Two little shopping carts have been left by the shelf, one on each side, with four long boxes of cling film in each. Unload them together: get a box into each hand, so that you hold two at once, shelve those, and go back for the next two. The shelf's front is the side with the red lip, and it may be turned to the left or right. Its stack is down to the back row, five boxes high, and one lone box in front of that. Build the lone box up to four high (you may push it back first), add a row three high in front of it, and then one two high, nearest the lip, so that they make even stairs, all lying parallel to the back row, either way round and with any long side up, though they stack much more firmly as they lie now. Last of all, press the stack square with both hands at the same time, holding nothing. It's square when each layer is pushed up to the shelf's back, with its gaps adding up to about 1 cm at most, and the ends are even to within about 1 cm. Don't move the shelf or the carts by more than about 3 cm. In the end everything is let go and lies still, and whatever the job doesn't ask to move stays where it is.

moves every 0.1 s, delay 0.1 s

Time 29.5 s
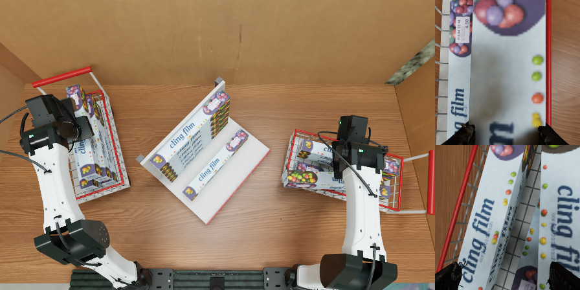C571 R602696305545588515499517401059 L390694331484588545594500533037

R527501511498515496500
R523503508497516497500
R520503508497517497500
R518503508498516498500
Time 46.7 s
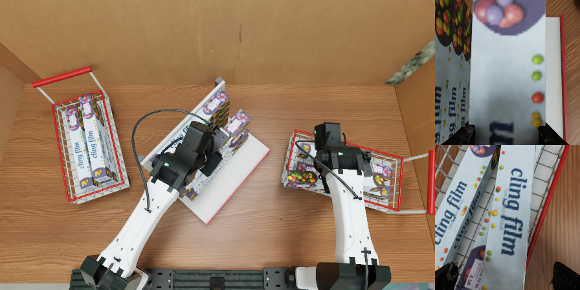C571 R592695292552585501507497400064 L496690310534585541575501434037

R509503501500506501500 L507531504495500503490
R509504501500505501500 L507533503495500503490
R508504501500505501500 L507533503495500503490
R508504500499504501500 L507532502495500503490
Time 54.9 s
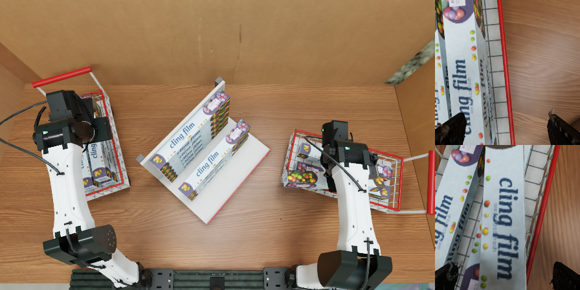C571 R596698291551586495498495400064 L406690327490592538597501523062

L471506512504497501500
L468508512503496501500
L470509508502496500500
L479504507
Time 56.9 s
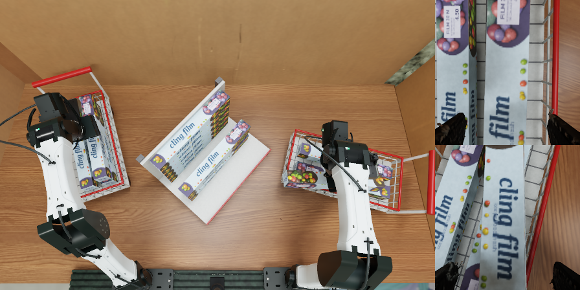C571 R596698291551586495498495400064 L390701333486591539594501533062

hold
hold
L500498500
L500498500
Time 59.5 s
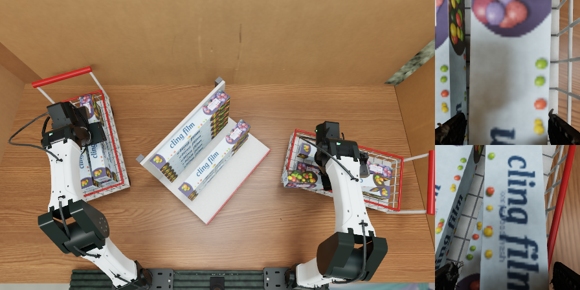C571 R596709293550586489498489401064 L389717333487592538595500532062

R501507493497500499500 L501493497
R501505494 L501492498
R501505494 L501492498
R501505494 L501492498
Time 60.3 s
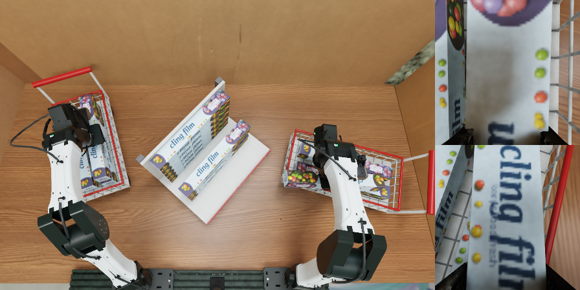C571 R596712292551585487498487401042 L390717333487591538595500532036

R500500499499500500460 L500498500500500500464
R500500499499500500460 L500498500500500500464
R501497500 L499494502
R501493502 L499491503
R501486503 L498483504
R501479504 L498477506
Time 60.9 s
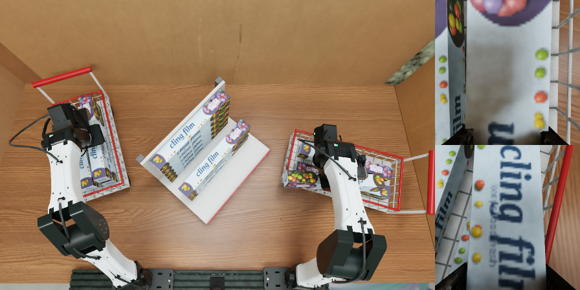C571 R596711291550585486498485401042 L390716331488592536595500532036

R495468507508497500490 L498469506503500502490
R489459510516495500490 L498464505504500502490
R476457510517490500490 L499469502503500502490
R464457511517485500490 L498470504504501502490
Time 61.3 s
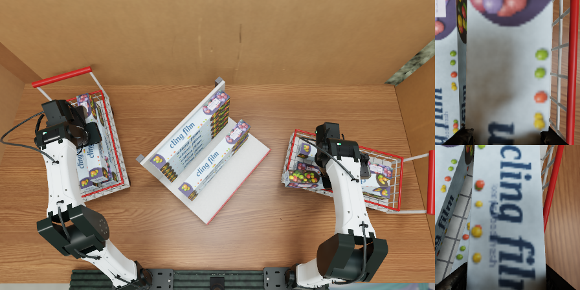C571 R595704291551585492499490400042 L391709330488593535595500532036

R460467511514484501490 L498472504505501502490
R458476510511483501490 L498476506505501502490
R457482507508483501490 L498481505504500502490
R455482507508482501490 L497484506504500502490
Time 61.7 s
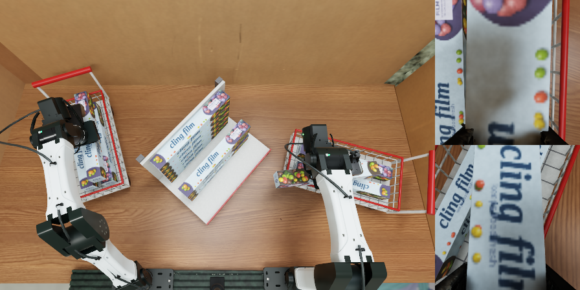C571 R582698295552585510516501401042 L391706330488593535595500532036

R455482507508482501490 L497486505504500502490
R455482507508483502490 L497486506504500502490
R454483507507482502490 L497486505504500502490
R467485505506487502490 L498488505503500502490
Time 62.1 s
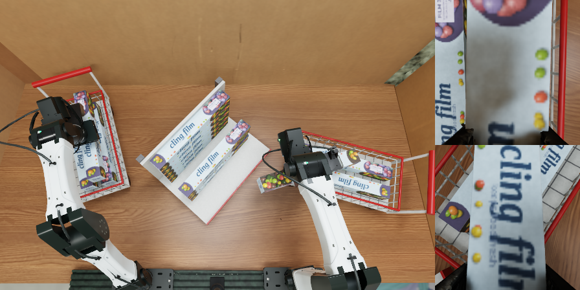C571 R569696297549585521532505405042 L391705330488592536595500532036

R467484505506487502490 L499492503
R462483506506486502490 L499496501
R454482508507484502490
R463481508507487502490
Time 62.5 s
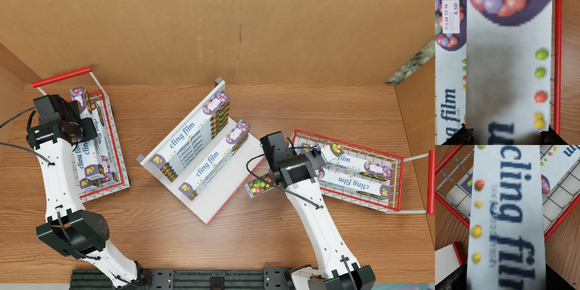C571 R557696299545584529546507411042 L390702332487591539595500532036

R463481510507488503490
R460482512507487502490
R452483514507485502490
R462486511505488502490
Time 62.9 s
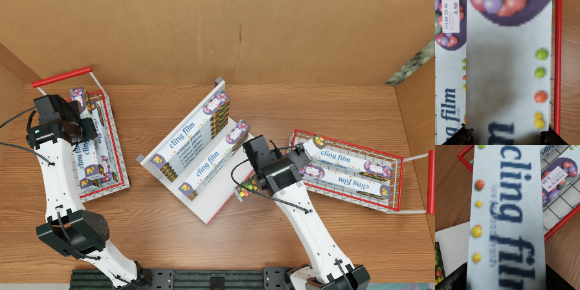C571 R545693301539584538556511418042 L390702331487591539595500532036

R463485511505489501490
R459484512505489501490
R451483512505488501490
R463485509504491501490
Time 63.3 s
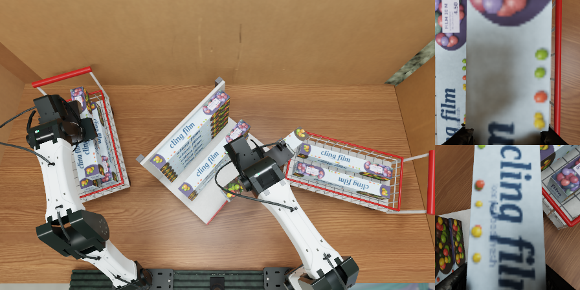C571 R535693304535583543563513424042 L390702331487591538595500532036

R466485508504492501490
R463483508504493501490
R454482510504492500490
R463485507504494501490
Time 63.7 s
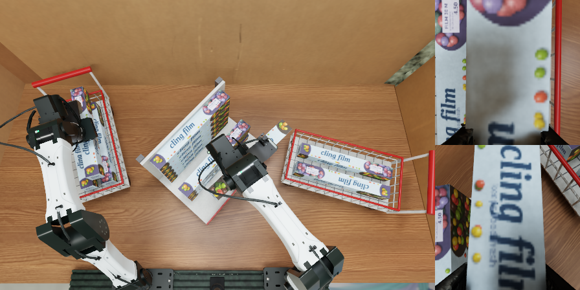C571 R522691307531583546571512430042 L390702331487591538595500532037

R464486508504497501490
R466484507504498501490
R463484509505498502490
R466487506505498502490
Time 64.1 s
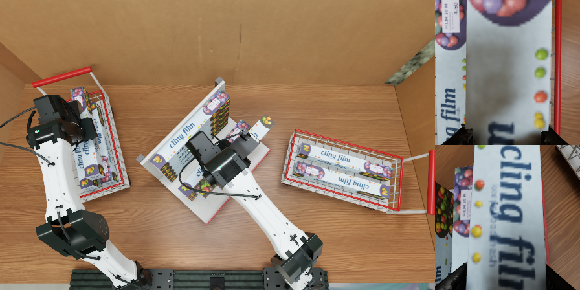C571 R511690309530583548573512433042 L390702331487591538595500532037

R476487505504499502490
R481491505504500502490
R484493504504500502490
R485495503504499501490
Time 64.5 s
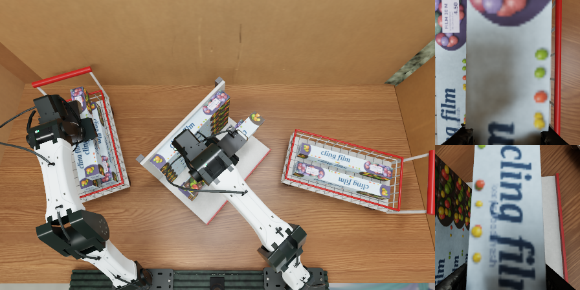C571 R506690311530582548573512433042 L390702331487591538595500532037

R486496501504499501490
R487495501504499501490
R488494501503499501490
R487494502503499502490
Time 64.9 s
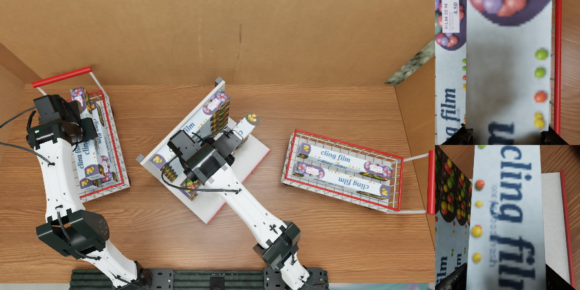C571 R503693312530582548574512433042 L390702331487591538595500532037

R488494502503499502490
R490492500503499502490
R492491499503499501490
R493490499503499502490
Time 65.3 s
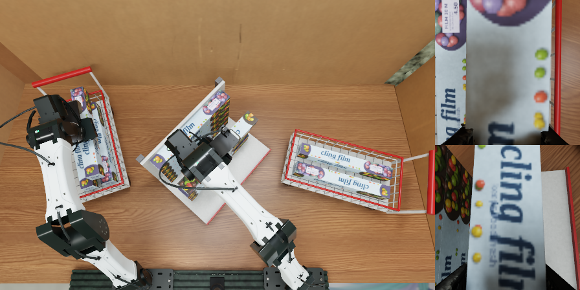C571 R501694313530582548574512433042 L390702331487591538595500532037

R493490499503499502490
R494490499503499501490
R494490498503499501490
R495492499503499501490
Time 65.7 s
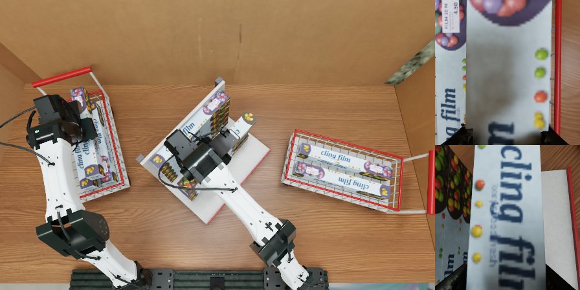C571 R500693313529582549574513434042 L390702331487591538595500532037

R498495500
R500496500
R501496500
R500497500
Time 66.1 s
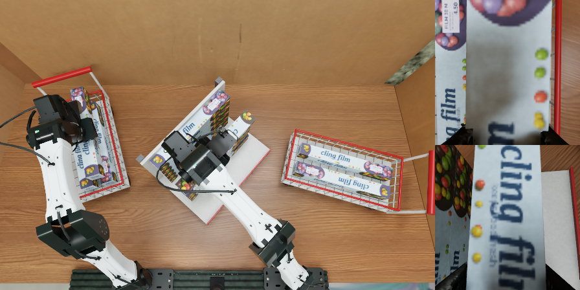C571 R499691312529581551574515435042 L390702331487591538595500532037

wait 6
R500507499499500501490
R500515498499499502490
R501526496496499499490
R503527494494500496490
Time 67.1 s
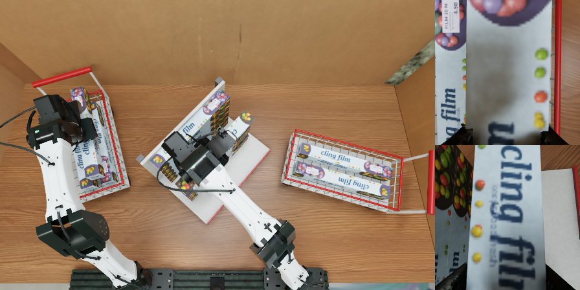C571 R499697313530581550574513434042 L390702331487591538595500532037

R502515496496500498490
R501511497497500499490
R501511497497499499490
R501511497497499499490
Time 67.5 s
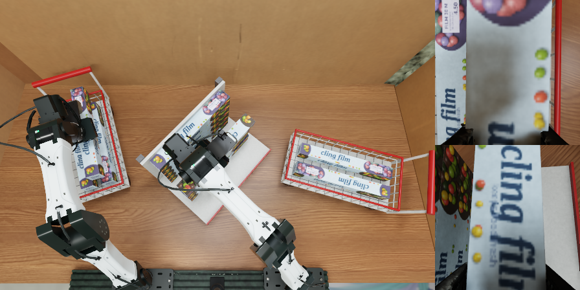C571 R500698312531582549574512434042 L390702331487591538595500532037

R500510498
R499508498
R499506498498499500534 L507493495501502500490
R499505498498500500534 L513485491501504501490
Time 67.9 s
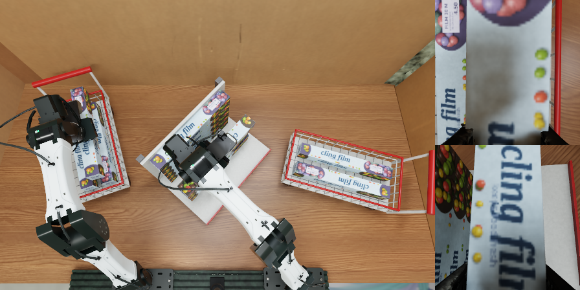C571 R500700312532582548575510434047 L390702331487591539595500532037

R499500500499500501527 L522478485501507502490
R498498501 L527475482501509502490
R497495502 L533478481500511502490
R497495502 L525490488499508501490
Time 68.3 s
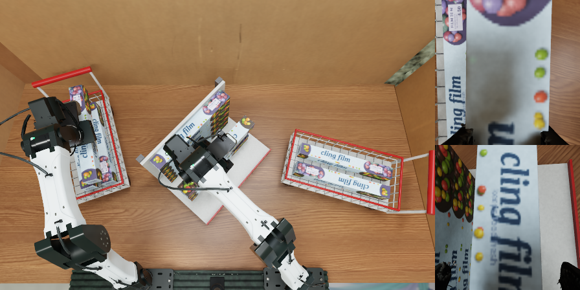C571 R500698312531582549574511434074 L396690325486589543597503525037

R498496501 L525493488498508501490
R499498500498499501500 L527494485497508501490
R498495501499500502500 L533490481498510502490
R499496500 L526490487499508502490
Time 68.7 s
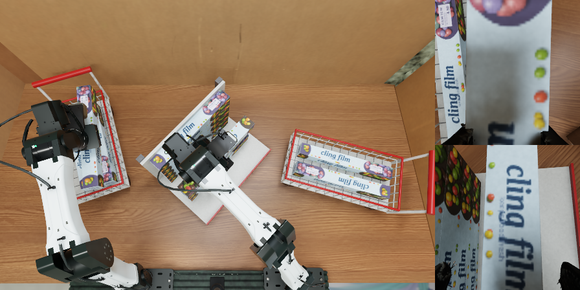C571 R499696312529582550574513434074 L404684320488589544598504517037

R498485501503500505500 L533485482500510503490
R498477501506500508500 L541483476499512503490
R505474499505501508500 L546484475499513503490
R512473497504502507500 L542484479500512503490
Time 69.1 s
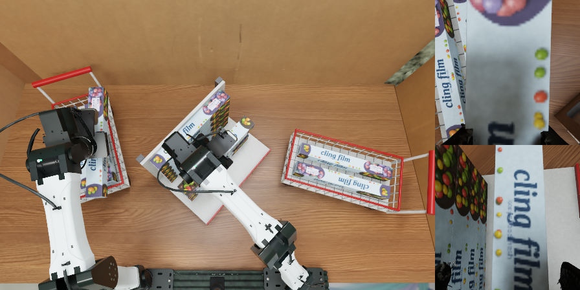C571 R499692313526581552574518435074 L414676314490587547599507508037

R515477496503504506500 L536490482500511503490
R512486498501504505500 L525502488497507502490
R524493498499508503491 L526504488497507502490
R536497497498511503491 L529503487497508503490
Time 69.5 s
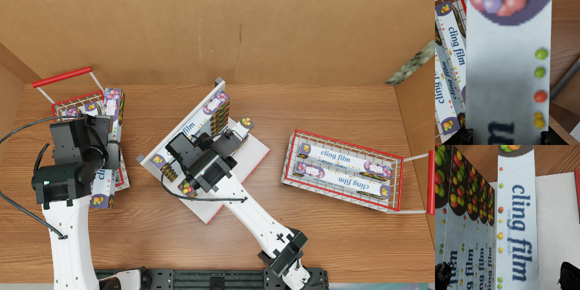C571 R501685311523580555572524435072 L426668307493585552599510497037

R545497495498514502495 L536500483497509503490
R536494496499512503500 L527501488498507502490
R536496495499512503495 L527503488498506502490
R540501493497513502495 L530506488498506503490
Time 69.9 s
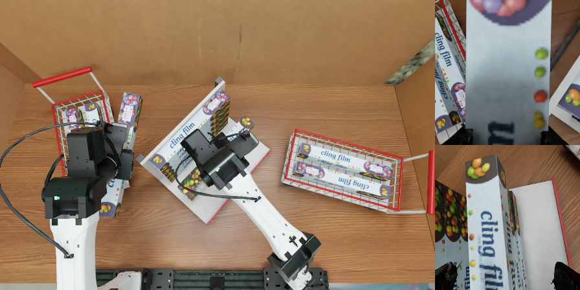C571 R512685310528581552564524427064 L436664301496584554598513486037

R547503493496515501500 L537506485497508503490
R537501494497513502500 L527506489497504502490
R536501493497512502500 L526508489498503502490
R539503492496513502500 L530510489498504503490
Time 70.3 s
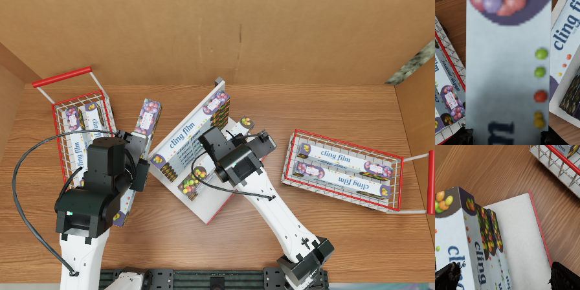C571 R524686309535582545554522419061 L448662295499583556595517476037

R546504491496515502500 L537511487498506503490
R536503492497512502500 L527511491498503502490
R535503491497512502500 L526515491497502503490
R537505491496512502500 L529518491497502504490
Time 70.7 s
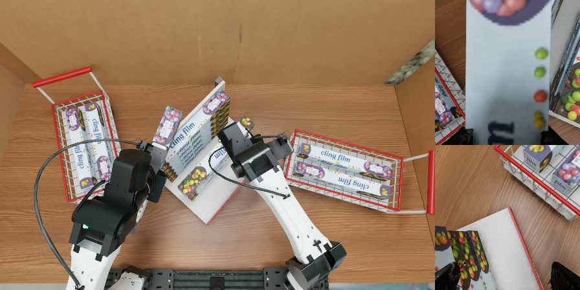C571 R535687307539583539544520412061 L458662291503582557593519467037

R545506491495514502500 L537520489497504504490
R535505492496511502500 L527517493498502503490
R534505491496511502500 L526519494499501503490
R536507489496512502500 L529521494500501504490
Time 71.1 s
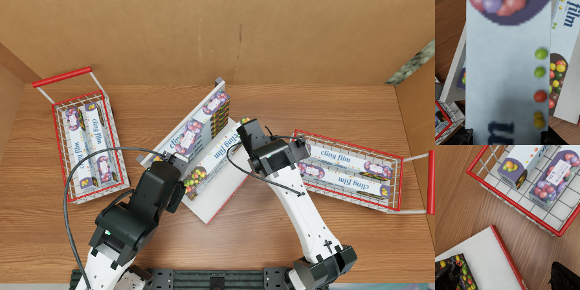C571 R548689305543585530533516407061 L470665285506582557589522459037

R543508489496514502500 L536524492499503504490
R534505491497511502500 L526522496499501504490
R533505491497511502500 L525525498499500504490
R535507491496511503500 L529530498499500505490
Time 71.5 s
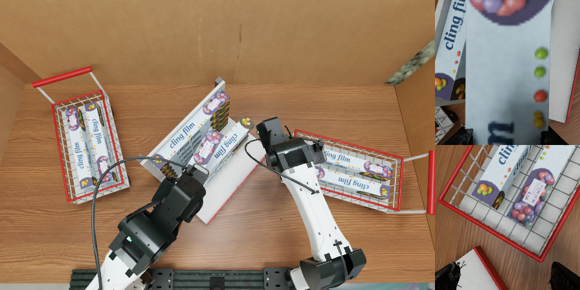C571 R560691303546586521521513403061 L479668281509581557585524453037

R542509490496513503500 L535535496499502505490
R532507492497510503500 L527532499498500505490
R530507493497509503500 L526536500498500506490
R533508493497509503500 L528539500498500507490
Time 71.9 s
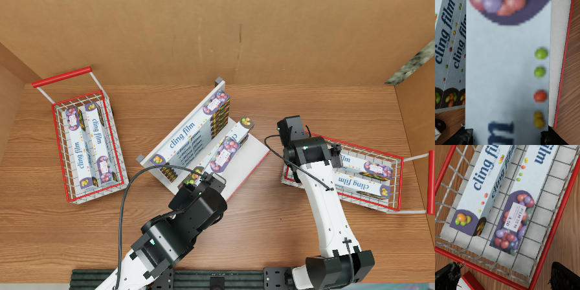C571 R571694301547587513509510401061 L488673278511581558582525449037

R540511492496511503500 L533544498498502507490
R531509493497508503500 L525539500498500507490
R530510494497508503500 L524539501498500507490
R532513493496508504500 L526541502499501507490
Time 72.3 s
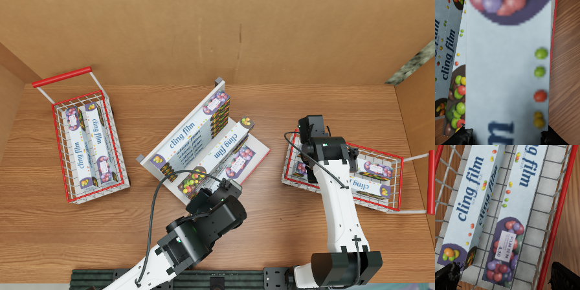C571 R583696299547588505496508400061 L498681277512581557579527445037

R539516492495510504500 L531547501499502508490
R530515494495508503500 L522543500498501509490
R528520495494507503500 L520543504499500509490
R530525495494508504500 L521544509500500508490
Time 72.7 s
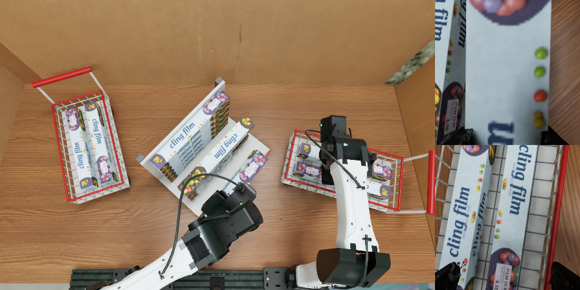C571 R594698297546589500485507401061 L507690276512582557575530441037

R537528493493510505500 L524551510500501509490
R528524493493508504500 L516547506498501510490
R520525496495505504500 L508545513498501511490
R515527499496504504500 L505544522499500511490
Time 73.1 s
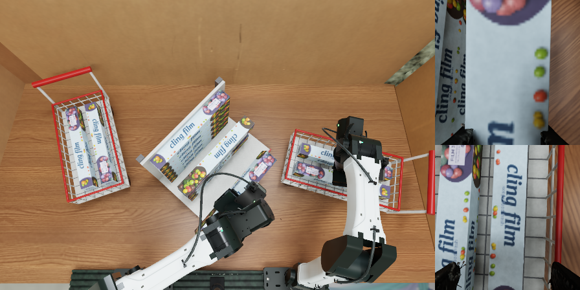C571 R604704295544590493476504403061 L514699279511582557573532440037

R516532496495504504500 L504549529499501512490
R512528495495503504500 L498543524499500511490
R506520495495502504500 L493538527499499510490
R503512496496501503500 L491536528500499509490
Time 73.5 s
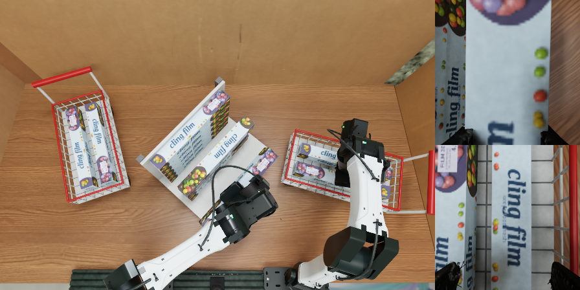C571 R607709295542590490472503404061 L517707286508582557571536439037

R502510497497500503500 L490541531499498510490
R502510497497500503500 L489541527498499511490
R502510497497501503500 L491532517498499509490
R502509498497501502500 L493527514499500507490
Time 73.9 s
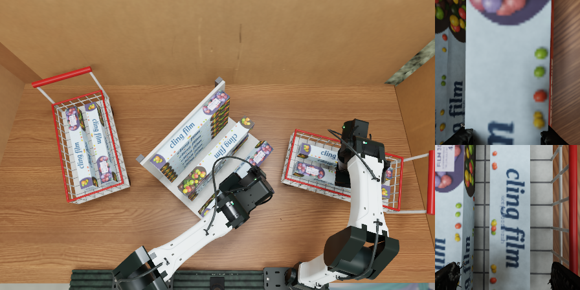C571 R608710294541591489472501404061 L514715294502583556569539439037

R501506499 L495525513500499505490
R500502499 L493528513499499506490
L491531510498499507490
L490530509498499506490
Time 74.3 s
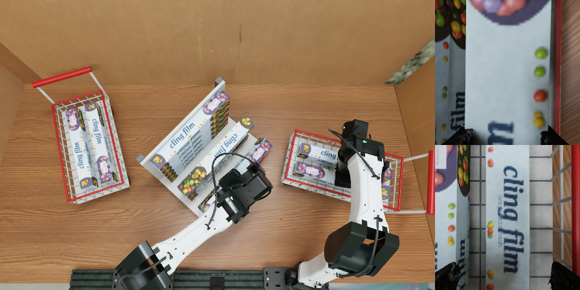C571 R608712294540591488472499404061 L515716298503582558569540440037

L491530507498499506490
L489532506497499507490
L489533505496498507490
L490533504496498507490
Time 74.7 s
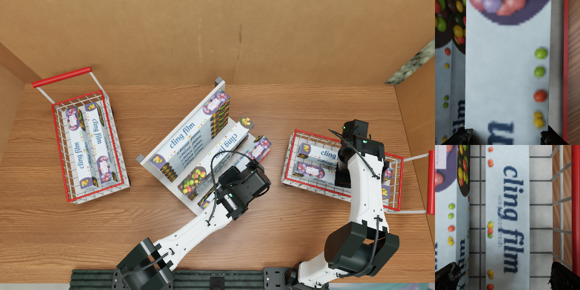C571 R608712294540591488472499404061 L514717300503581558569541440037

L491529502497499506490
L493526501497499505490
L492525500497499505490
L492524500497499505490
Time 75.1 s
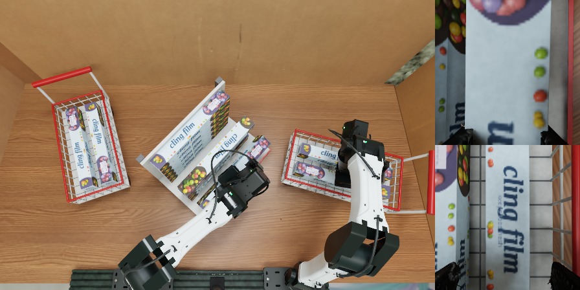C571 R608712294540591488472499404061 L514719301502581558569541440037

L492524500497499505490
L493521500497499505490
L496513500499499503490
L498505501
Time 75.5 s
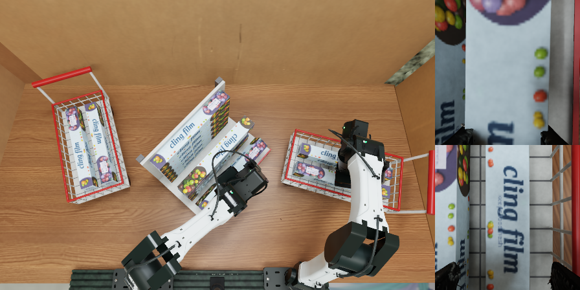C571 R608712294540591488472499404061 L512725300498583556567542439037

hold
hold
hold
hold
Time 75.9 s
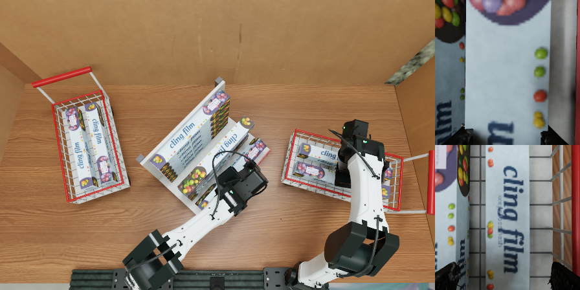C571 R608712294540591488472499404061 L512725301498583556567543440037

hold
L498508502
L495515504
L491519506
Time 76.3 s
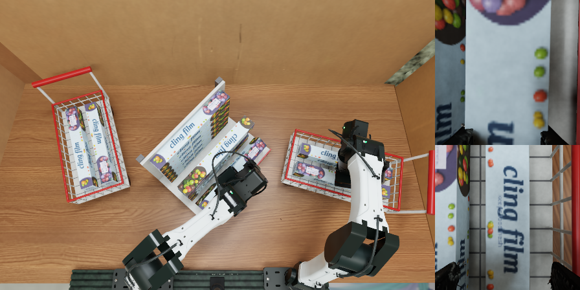C571 R608712294540591488472499404061 L512727302498582558568543441037

L488519507498500501490
L488512508
L488506508
L489502509
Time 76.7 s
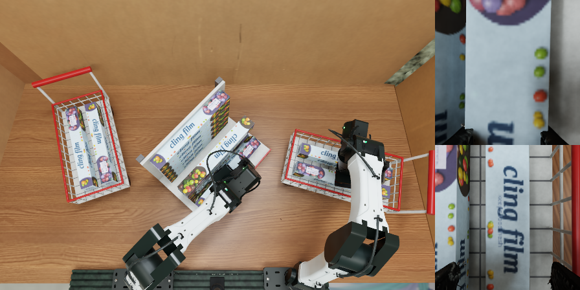C571 R608712294540591488472499404061 L508731304497582557568543441037

L485501511
L481500513
L479498515
L478497515
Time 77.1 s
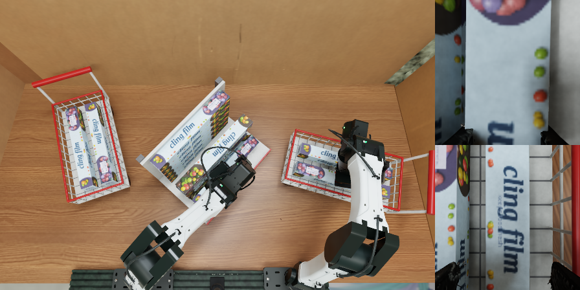C571 R608712294540591488472499404061 L505732307499583555568541439037

L479496515
L479495515
L479495515
L479494515
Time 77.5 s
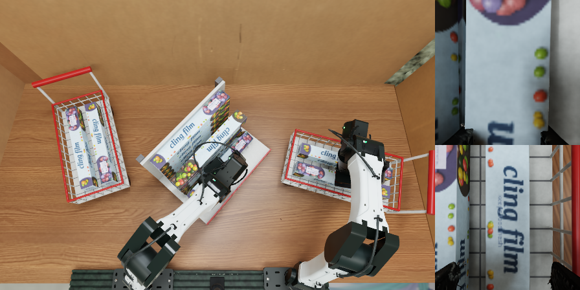C571 R608712294540591488472499404061 L500733311499584555568541439037

L479494515
L484494511
L490493507
L495493503500498498490
